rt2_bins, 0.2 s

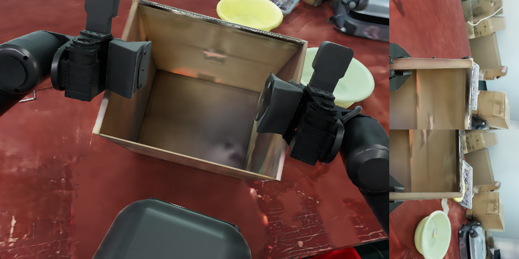R 549 -129 466, 92 8 -38, 4 -100 -9, 6. L 529 249 480, 92 8 -39, 7 -100 -5, 12. Camera -14 -24 910, 64 11 -76, 27 -96 9

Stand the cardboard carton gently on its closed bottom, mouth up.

0 129 128 129 127 131 128 255 130 127 129 127 130 129 255
